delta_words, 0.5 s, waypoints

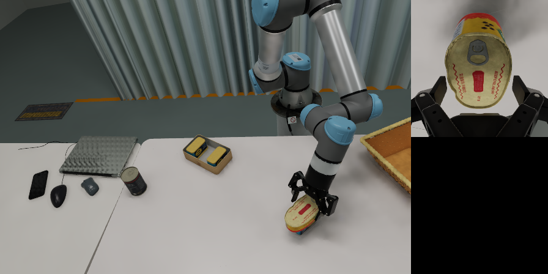R 138 866 488, -34 91 -25, 60 0 -80, 88. Camera 954, -14 70 70, 98 20 0

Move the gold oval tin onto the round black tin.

R tipaway 0 close 56
